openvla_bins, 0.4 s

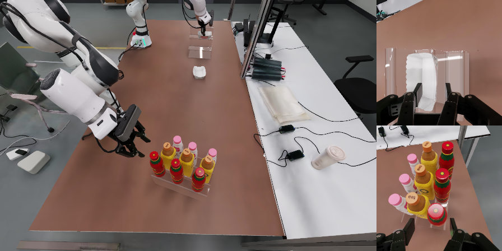R -169 87 635, 52 58 63, -18 80 -58, 62. L 142 -829 1465, 22 18 96, -11 98 -16, 39. Camera 930, 0 -59 -80

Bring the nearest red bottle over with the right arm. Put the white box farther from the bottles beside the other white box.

137 139 137 128 128 128 184 132 133 150 128 128 128 118
